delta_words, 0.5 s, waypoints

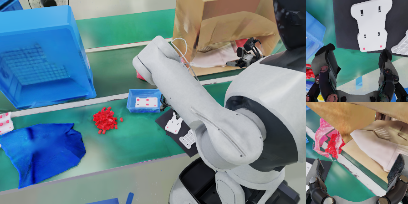R 420 761 860, -77 24 59, 61 1 79, 120. L 94 901 586, -6 100 -6, 78 1 -62, 77. Camera 976, 0 81 59, 100 0 0

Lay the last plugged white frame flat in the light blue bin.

L right 24 down 15 near 25 tipnear 1 ccw 10
